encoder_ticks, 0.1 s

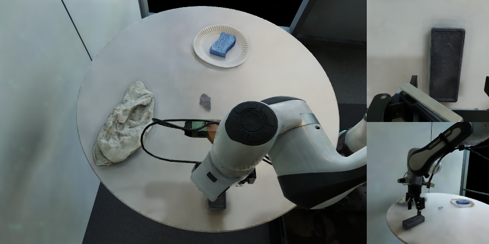R joints 2 -5 20 -130 2 127 -72, 471 193 73, 0 1 -100, -100 -5 0, 88. Camera 551 349 717, 4 -45 -89, -100 -9 0
2070,1995,2276,568,2066,3490,1228,88

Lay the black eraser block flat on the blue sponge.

2074,2000,2274,576,2052,3481,1243,88
